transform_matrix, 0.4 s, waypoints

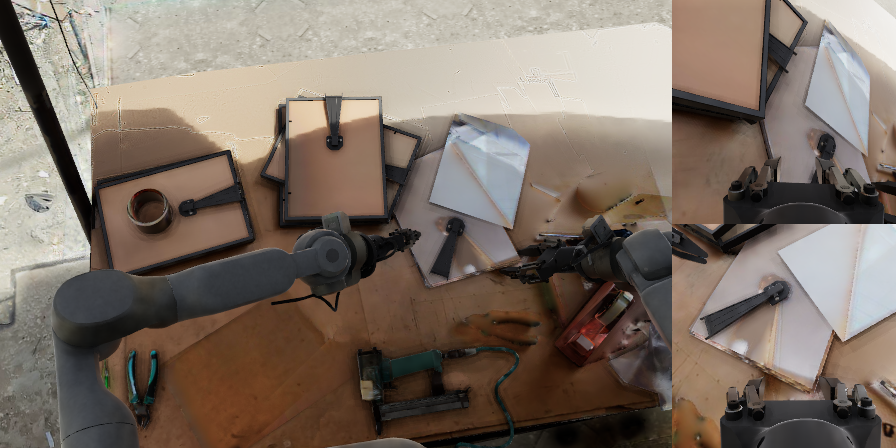R 439 -451 17, 32 47 -83, 59 -78 -21, 63. L 508 -246 63, 33 -64 -70, -11 -76 64, 41. Camera 103 -37 1207, 37 -6 -93, -15 -99 0
right matrix: 0.740 0.592 0.318 0.439 0.422 -0.778 0.466 -0.451 0.523 -0.211 -0.826 0.017; gripper: 0.063
left matrix: 0.937 -0.106 0.332 0.508 0.141 -0.757 -0.638 -0.246 0.319 0.644 -0.695 0.063; gripper: 0.041

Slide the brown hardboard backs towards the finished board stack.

right matrix: 0.742 0.591 0.318 0.439 0.421 -0.779 0.465 -0.451 0.522 -0.211 -0.826 0.017; gripper: 0.062
left matrix: 0.937 -0.103 0.334 0.509 0.144 -0.758 -0.637 -0.245 0.319 0.644 -0.695 0.063; gripper: 0.040
